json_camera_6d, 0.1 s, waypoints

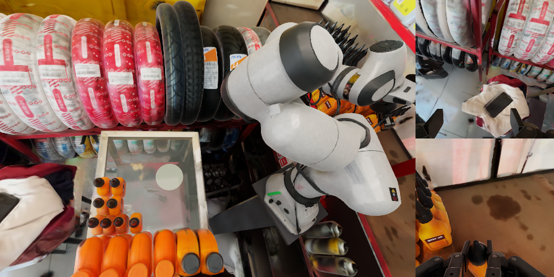R 664 -50 737, 54 57 62, -19 80 -57, 25. L -669 74 139, -40 3 92, 86 -34 38, 90. Camera 876, 23 -46 -86
{"right": {"position": [0.664, -0.050, 0.737], "rotation": [0.820, -0.194, -0.539, -0.185, 0.800, -0.570], "gripper": 0.025}, "left": {"position": [-0.669, 0.074, 0.139], "rotation": [-0.318, -0.941, -0.112, 0.860, -0.336, 0.383], "gripper": 0.090}}

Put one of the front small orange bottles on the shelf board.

{"right": {"position": [0.664, -0.060, 0.763], "rotation": [0.839, -0.215, -0.500, -0.121, 0.822, -0.556], "gripper": 0.000}, "left": {"position": [-0.669, 0.074, 0.139], "rotation": [-0.318, -0.941, -0.112, 0.860, -0.336, 0.383], "gripper": 0.090}}
